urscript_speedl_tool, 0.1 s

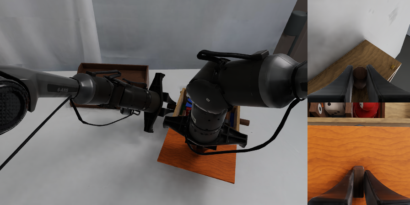R 102 396 292, 8 97 25, 95 1 -32, 12. L 43 431 455, 66 61 43, 21 -71 67, 16. Camera 485, -1 67 74, 100 1 0

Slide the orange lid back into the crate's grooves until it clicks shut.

speedl(in_tool([0.029, 0.008, 0.006, 0.00, 0.00, 0.00]), a=5) # right
rq_move(255) # right
speedl(in_tool([0.000, 0.000, 0.000, 0.00, 0.00, 0.00]), a=5) # left
rq_move(255) # left
